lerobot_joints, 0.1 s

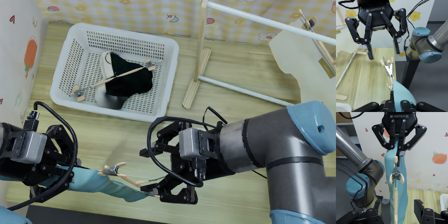R joints 97 -116 108 -74 -40 85, 234 91 521, -18 75 -63, 98 18 -8, 58. L joints 79 -129 111 -78 -129 -102, 214 200 531, -4 -64 -77, -100 5 2, 6. Camera 124 40 1255, 29 4 -96, 12 -99 0
{"right_j1.pos": 97.1, "right_j2.pos": -115.7, "right_j3.pos": 108.4, "right_j4.pos": -74.0, "right_j5.pos": -39.7, "right_j6.pos": 84.8, "right_grip.pos": 66, "left_j1.pos": 78.7, "left_j2.pos": -129.2, "left_j3.pos": 110.6, "left_j4.pos": -77.8, "left_j5.pos": -129.1, "left_j6.pos": -101.5, "left_grip.pos": 7}

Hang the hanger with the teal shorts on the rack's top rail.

{"right_j1.pos": 98.4, "right_j2.pos": -114.6, "right_j3.pos": 107.6, "right_j4.pos": -74.3, "right_j5.pos": -38.2, "right_j6.pos": 84.8, "right_grip.pos": 66, "left_j1.pos": 78.7, "left_j2.pos": -129.2, "left_j3.pos": 110.6, "left_j4.pos": -77.8, "left_j5.pos": -129.1, "left_j6.pos": -101.5, "left_grip.pos": 0}
